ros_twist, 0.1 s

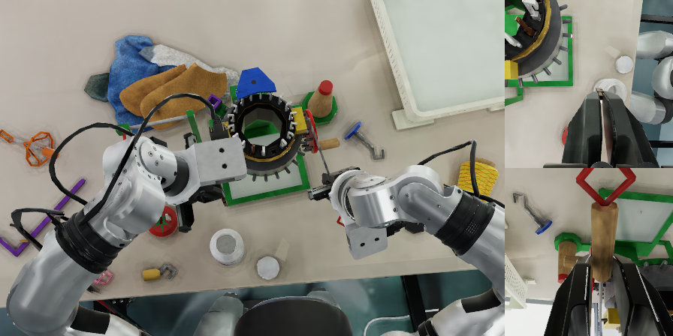R 259 -88 187, 33 11 -94, -30 95 0, 14. L 244 80 239, -2 -48 -88, -98 -15 10, 3. Camera 90 39 927, 26 -1 -96, -4 -100 0

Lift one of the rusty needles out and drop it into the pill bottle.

right_twist: {linear: {x: 0.000, y: 0.000, z: 0.000}, angular: {x: 0.00, y: 0.00, z: 0.00}}
right_gripper: {position: 0.000}
left_twist: {linear: {x: -0.073, y: 0.101, z: -0.108}, angular: {x: 0.06, y: 0.07, z: -0.16}}
left_gripper: {position: 0.000}
